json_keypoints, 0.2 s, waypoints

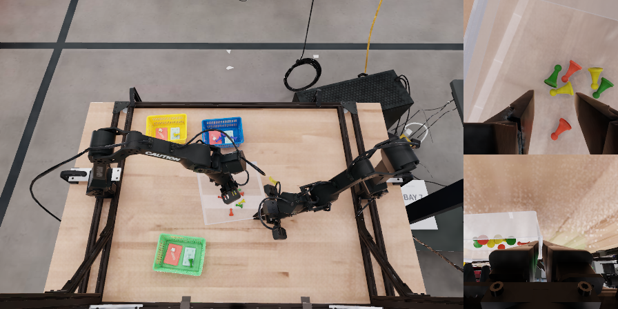R -96 -74 32, -12 77 -63, -99 -13 2, 2. L 14 15 60, 0 -35 -94, -92 -37 13, 29. Camera -315 5 1036, 41 1 -91, 1 -100 -1
{"right": {"points": [-81.5, -165.5, 107.9, -84.7, -72.0, 31.9, -106.9, -75.0, 32.5]}, "left": {"points": [13.3, 56.7, 172.1, -8.7, 6.0, 62.8, 36.1, 24.2, 56.3]}}

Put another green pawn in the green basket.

{"right": {"points": [-81.1, -165.3, 108.4, -85.8, -72.0, 32.5, -105.6, -74.7, 33.0]}, "left": {"points": [14.1, 51.9, 152.0, -4.1, 3.0, 42.2, 31.5, 17.2, 36.9]}}
